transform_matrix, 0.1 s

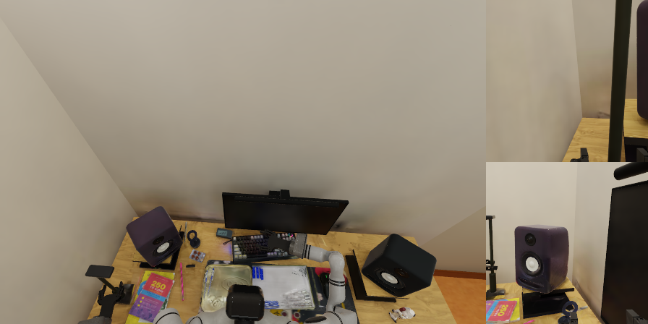R 357 -69 317, 31 92 -23, 95 -31 7, 61. L 164 604 169, 94 27 -22, 26 -96 -10, 62. Camera -59 15 1289, 68 1 -73, 4 -100 2
right matrix: 0.007 0.950 0.313 0.357 0.239 -0.306 0.921 -0.069 0.971 0.069 -0.229 0.317; gripper: 0.061
left matrix: 0.241 0.258 0.936 0.164 -0.031 -0.961 0.273 0.604 0.970 -0.095 -0.224 0.169; gripper: 0.062

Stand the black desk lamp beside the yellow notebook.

right matrix: 0.007 0.950 0.313 0.357 0.240 -0.306 0.921 -0.069 0.971 0.069 -0.229 0.317; gripper: 0.062
left matrix: 0.239 0.257 0.936 0.158 -0.033 -0.962 0.273 0.601 0.971 -0.096 -0.221 0.171
